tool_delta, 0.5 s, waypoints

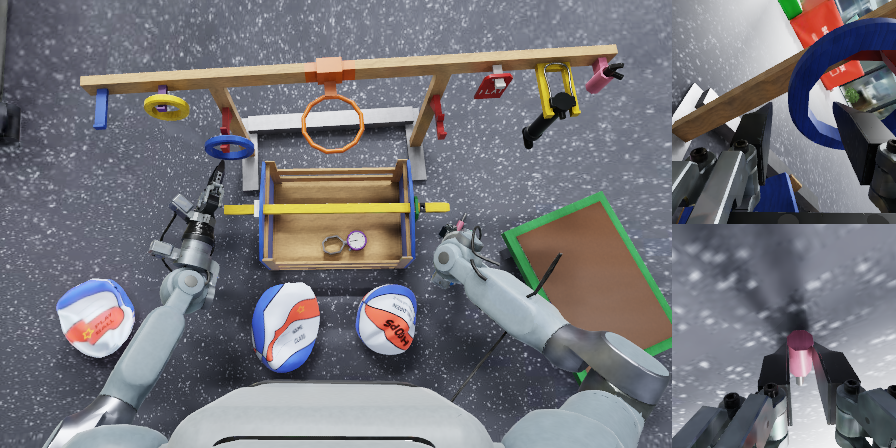R 323 1199 276, 25 86 44, -86 0 51, 16. L -276 987 375, 16 12 98, 50 -87 3, 39. Camera 1213, -1 97 24, 100 1 0

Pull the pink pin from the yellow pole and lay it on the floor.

R500500501500500500519 L497498514502505499501
